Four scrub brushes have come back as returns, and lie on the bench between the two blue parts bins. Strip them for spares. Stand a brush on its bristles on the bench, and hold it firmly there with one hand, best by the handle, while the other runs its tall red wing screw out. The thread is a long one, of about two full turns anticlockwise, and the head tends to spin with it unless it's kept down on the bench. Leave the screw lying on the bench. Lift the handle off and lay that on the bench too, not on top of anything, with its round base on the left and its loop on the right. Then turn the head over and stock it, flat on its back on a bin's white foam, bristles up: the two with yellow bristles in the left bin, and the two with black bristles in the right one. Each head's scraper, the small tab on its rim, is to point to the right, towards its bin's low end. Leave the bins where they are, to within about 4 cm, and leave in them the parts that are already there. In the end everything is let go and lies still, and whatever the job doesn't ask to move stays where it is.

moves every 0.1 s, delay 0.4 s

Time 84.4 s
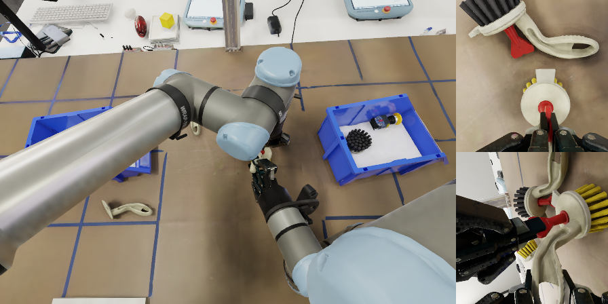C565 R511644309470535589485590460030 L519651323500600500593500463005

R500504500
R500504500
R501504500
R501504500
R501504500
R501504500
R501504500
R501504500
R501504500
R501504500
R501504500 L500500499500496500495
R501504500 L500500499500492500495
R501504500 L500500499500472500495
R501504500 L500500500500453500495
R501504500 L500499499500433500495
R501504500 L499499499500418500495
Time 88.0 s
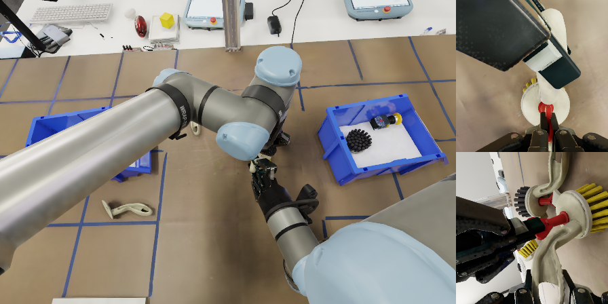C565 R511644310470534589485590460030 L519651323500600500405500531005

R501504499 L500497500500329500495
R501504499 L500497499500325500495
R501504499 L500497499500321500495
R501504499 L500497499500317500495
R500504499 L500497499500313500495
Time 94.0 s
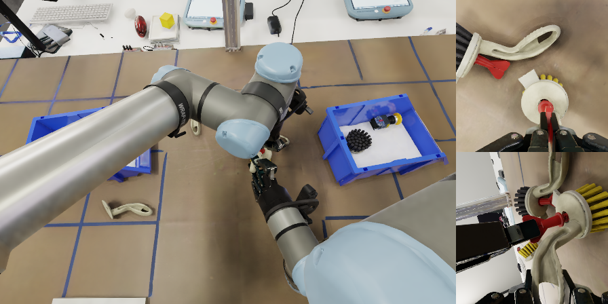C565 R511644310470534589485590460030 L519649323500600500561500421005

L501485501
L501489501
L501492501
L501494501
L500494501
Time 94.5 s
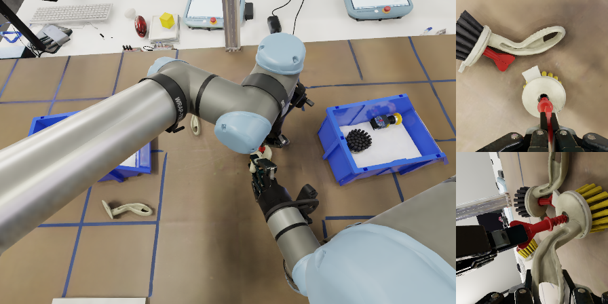C565 R511644310470535589485590460030 L519645322499600499567500426005

L500495501
L500496500
L500498500
hold
hold
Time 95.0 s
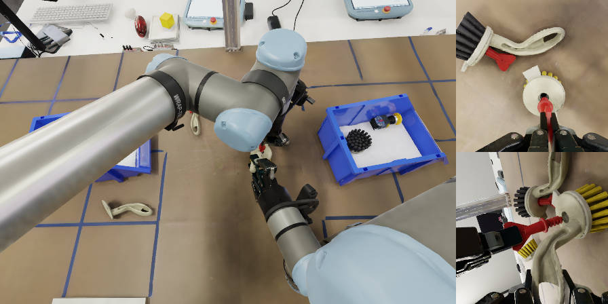C565 R511644310470535589485590460030 L519643322499600499567500426005

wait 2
R500497499 L500494500
R500494499 L500486500
R503485491 L499476498500504499495
R506475482 L498468496499508499495
R511466468501499498490 L492464487497525497495
R515460456501497496490 L487463479494541495495
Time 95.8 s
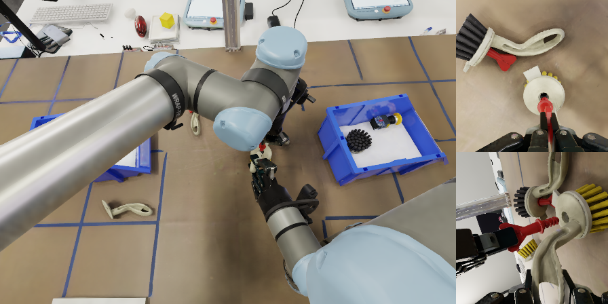C565 R511644310470535589485590459030 L519642323500600500568500426005

R513464465503486485490 L480461469493560491495
R509469477504474475490 L475460462492575488495
R505476490509459462490 L472462456492584484495
R502480499513447453490 L470463453493589481495
R500486498519439451490 L469465451494593477495
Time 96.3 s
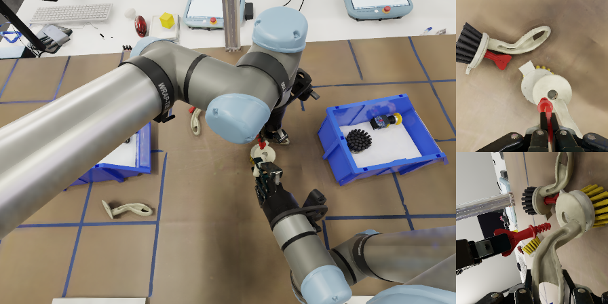C565 R513637303469535588487590459030 L518633320502600497553497415005

R500490497518449461490 L475473461496574481495
R500493493521446463490 L474475459497578478495
R500495493518456472490 L480482468498559482495
R500501486521453473490 L479485466499563478495
R500502486518461480490 L484490474499546483495
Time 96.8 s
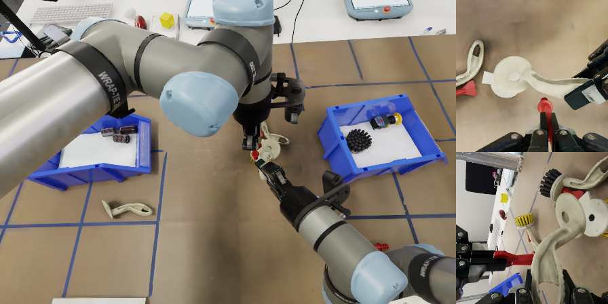C565 R515630300451544575536589471030 L510622309509598485477487403005

R500506481521457480490 L481490470500554479495
R500506482519463484490 L486493477500541484495
R501512474522459484490 L482496472501551479495
R500512473521463488490 L486498478501539484495
R501518467524459487490 L482500472502549478495
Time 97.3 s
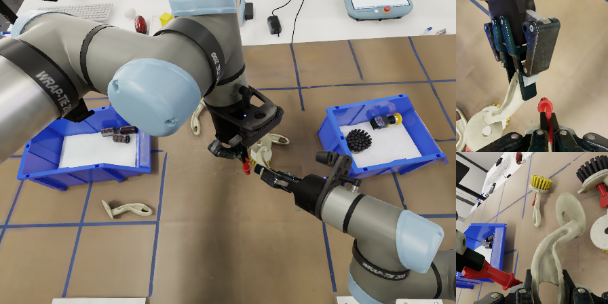C565 R514630297434551555567573514030 L504616299516595474421496439005

R500517467522462490490 L486500478501538483495
R501524460525459491490 L482504472503548476495
R500524459524462494490 L486504479502537481495
R500529451526458495490 L483508472504548474495
R500528453525461496490 L487507479503536480495
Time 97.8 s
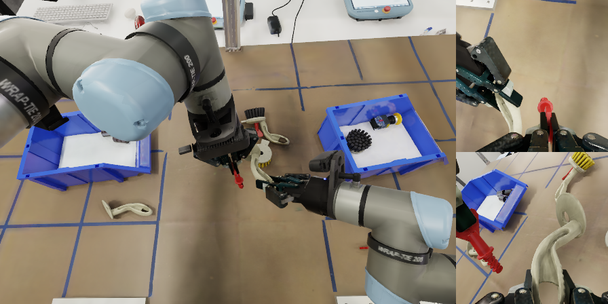C565 R515634290423553536563554555030 L499615291520592466403515483005

R500534445528458498490 L483512472505546472495
R500532447526461500490 L486510478504535478495
R501539437529456502490 L482516472505546471495
R501534443526461503490 L486513478504535478495
R501539441526461505490 L482520472507545470495
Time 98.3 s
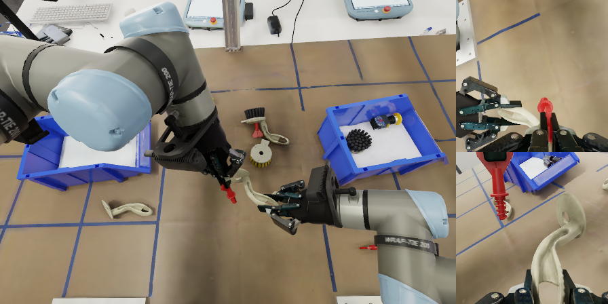C565 R515642278417553516537532587030 L494616284524588459411536526005

R501542439526461507490 L479527467509553463495
R501542452520470507490 L475536460512561454495
R500540465514478505490 L472543456514567447495
R500535478508487504490 L471551453516569441495
R500531488505493502490 L469557450518572436495
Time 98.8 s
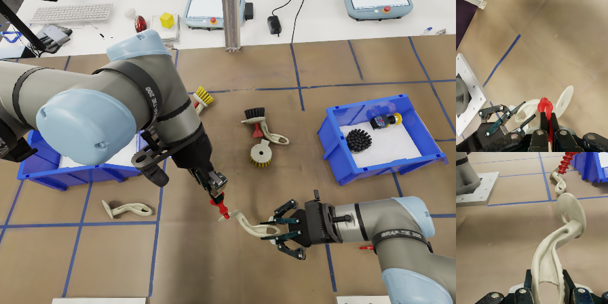C565 R515652261414551495497505600030 L490620276528583452443554561005

R500524493502497501490 L468563447520573431495
R500517496 L466569445523574426495
R500511498 L469569449521567430495
R500506499 L471569453520560434495
R500504499 L477565461516548446495
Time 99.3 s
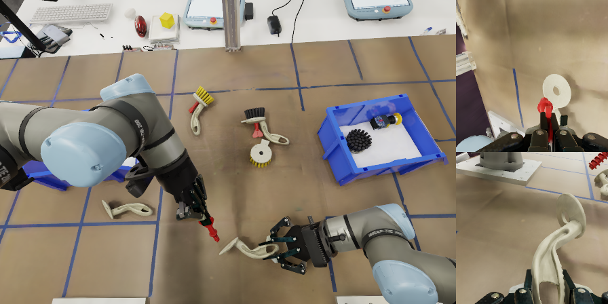C565 R515664251414548483475490596030 L483631266533575443513556582005

R500502499 L482560469512536458495
L488551478509524471495
L493540486505513483495
L496528492502507492495
L498519496501503496495
